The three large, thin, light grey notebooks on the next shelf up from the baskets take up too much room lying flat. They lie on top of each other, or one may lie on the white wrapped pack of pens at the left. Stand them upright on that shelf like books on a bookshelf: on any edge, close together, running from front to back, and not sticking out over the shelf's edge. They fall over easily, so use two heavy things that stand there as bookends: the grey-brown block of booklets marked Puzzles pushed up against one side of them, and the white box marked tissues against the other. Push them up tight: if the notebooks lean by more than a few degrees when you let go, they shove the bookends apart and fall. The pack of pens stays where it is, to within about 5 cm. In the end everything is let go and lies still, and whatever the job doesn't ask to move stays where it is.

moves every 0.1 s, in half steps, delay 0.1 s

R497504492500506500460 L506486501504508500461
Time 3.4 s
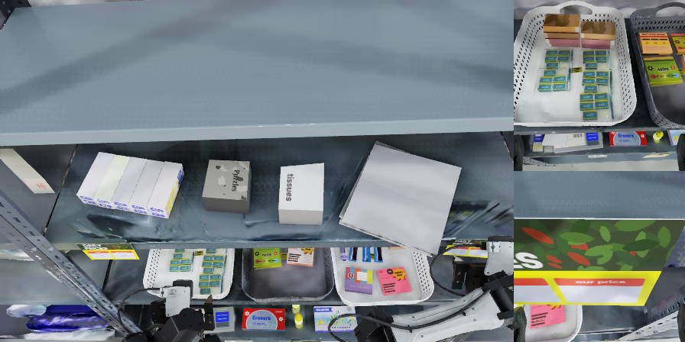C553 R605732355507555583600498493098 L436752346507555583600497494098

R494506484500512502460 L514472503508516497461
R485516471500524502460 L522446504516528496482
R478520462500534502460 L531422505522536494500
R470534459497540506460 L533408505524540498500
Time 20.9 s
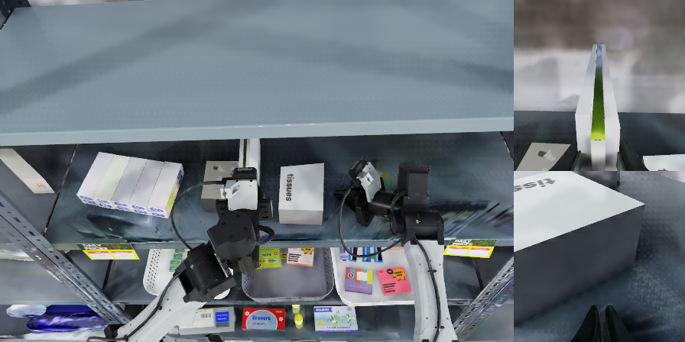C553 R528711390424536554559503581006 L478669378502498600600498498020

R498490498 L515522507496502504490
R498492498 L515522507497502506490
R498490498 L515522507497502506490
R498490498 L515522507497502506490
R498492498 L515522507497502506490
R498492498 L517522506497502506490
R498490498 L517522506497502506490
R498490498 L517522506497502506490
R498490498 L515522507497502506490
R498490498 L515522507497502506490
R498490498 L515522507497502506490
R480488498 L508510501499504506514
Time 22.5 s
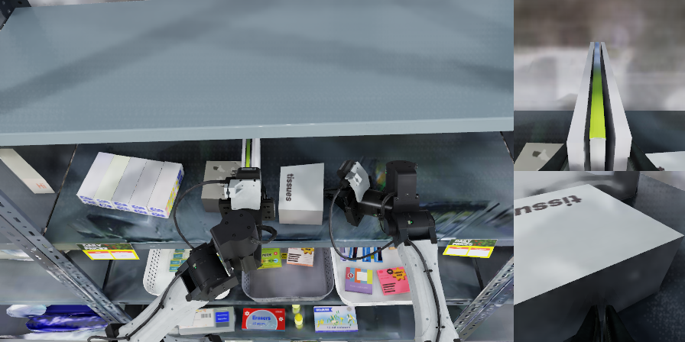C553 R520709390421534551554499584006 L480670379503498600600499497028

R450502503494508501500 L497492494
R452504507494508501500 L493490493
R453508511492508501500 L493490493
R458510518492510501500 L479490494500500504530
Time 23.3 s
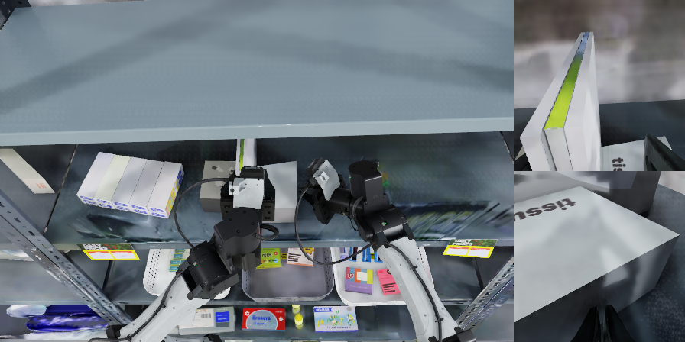C553 R505708392424535554558499582005 L480672380504501600600505496057

R478506504 L475478488506500495500
R502506500494498503500 L481480474504502498519
R522506500496496502500 L480480460504504498519
R546502496496496502500 L476476434502510496509
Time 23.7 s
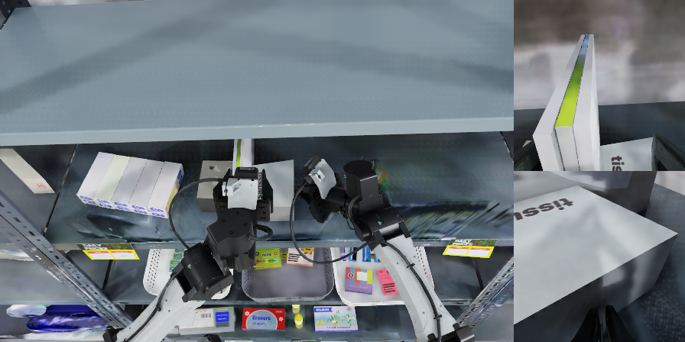C553 R504708393425536555559499581005 L479672379506501600600504494071

R559498490 L466470423501512494500
R547494487 L460466440503506490500
R536476476504494504500 L455466454505500487500
R533466469506494503500 L460472464503500490500
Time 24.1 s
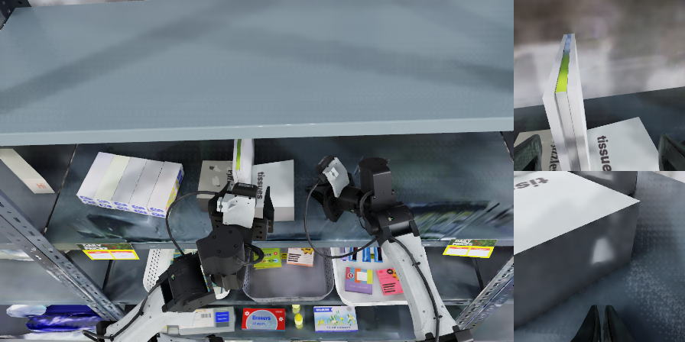C553 R511711394424538553559503581005 L479670369518502598598504482075

R535460467508496503500 L463476467503502492500
R531458467510498503500 L465480475501502494500
R521464472508498501500 L466482481501498494500
R518470478506498501500 L467482489503496492500
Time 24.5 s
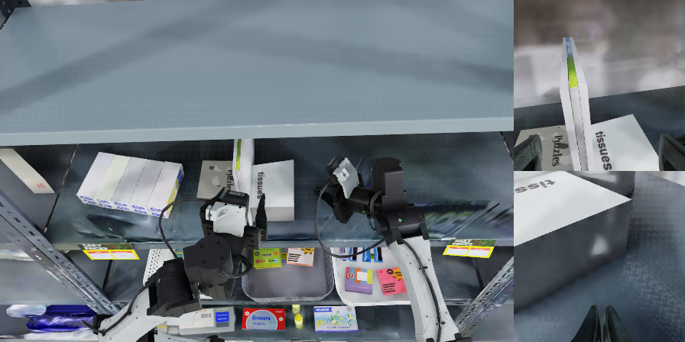C553 R516708391424538553558503582005 L477668364522502597597503478075

R518474480 L469484493503494494500
R520478482 L471486495501494494500
R520478482 L476490496
R520476480 L478490496
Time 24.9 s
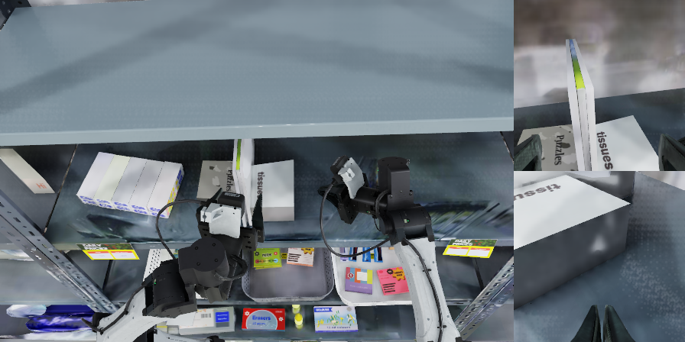C553 R518706389423537552557503582005 L476667363522501598598502478075

R516478480 L480488496502496496500
R512482483 L480488496
R509484485 L480488496
R507484485 L480488496
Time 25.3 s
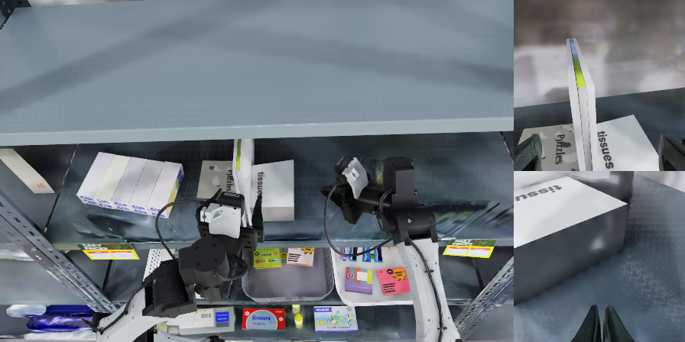C553 R520705389423537552557503582005 L476668363522501598598502478075

R507484487 L480488496
R507484487 L482490498
R507484487 L486494497
R507486487 L490496499
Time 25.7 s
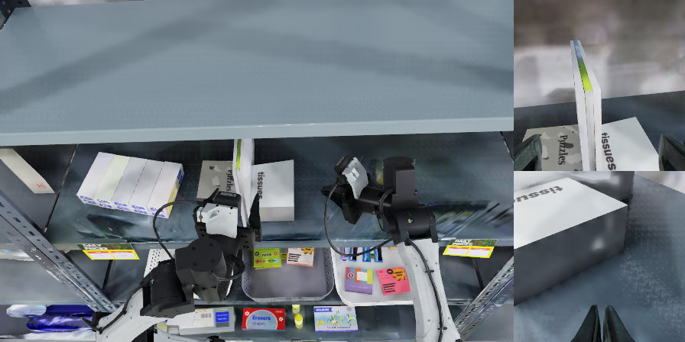C553 R520704388423537552557502582005 L474667363521500598598500479075

R507486487 L492496499
R507488487 L492496499
R507490489 L492496499
R505490491 L494498499
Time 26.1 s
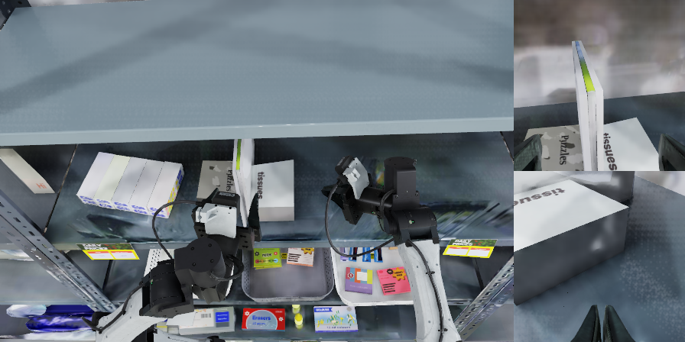C553 R520704388423536552557502582005 L474666363520500598598500480075

R505492491 L494498499
R505492491 L494498499
R505492491 L494498499
R505492491 L494498499
R505492491 L494498499
R505492491 L494498499
R505492491 L494498499
R503492494 L496498498
R502496496
hold
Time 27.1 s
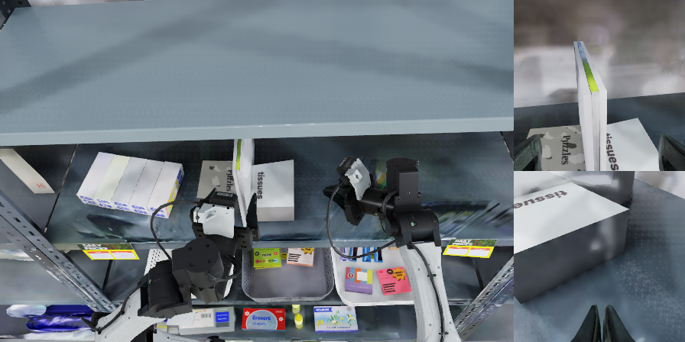C553 R520703387423536553557502582005 L473666363520500598598499480075

hold
hold
hold
hold
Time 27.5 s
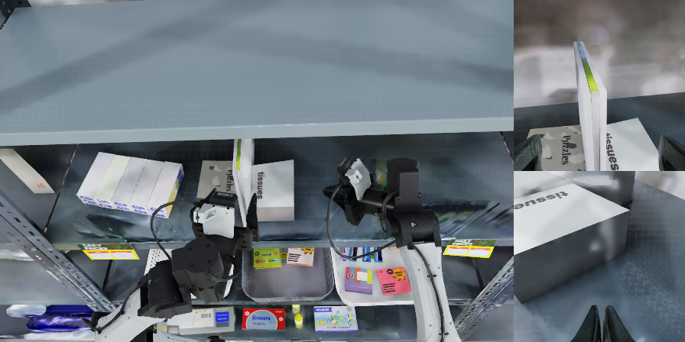C553 R520703387423536553557501582005 L473666363520500598598500480075

hold
hold
hold
hold
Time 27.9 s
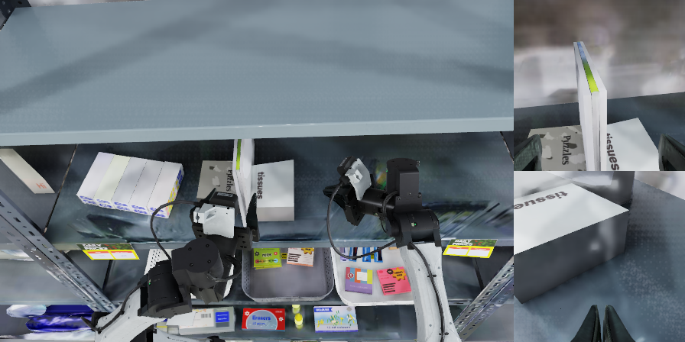C553 R521703387423536553557501582005 L473666363520500598598500480075

hold
hold
hold
hold
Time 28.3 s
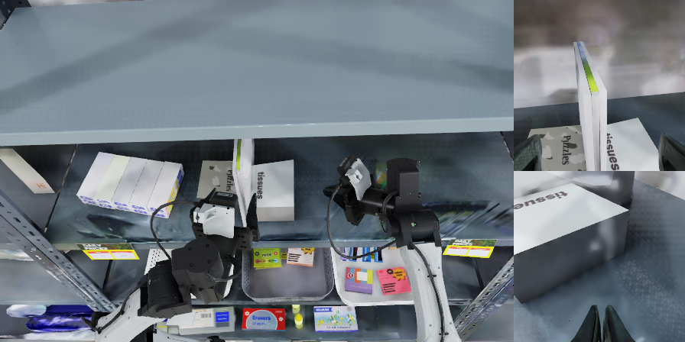C553 R521703387423536553557501582005 L473666363520500598598500480075

done
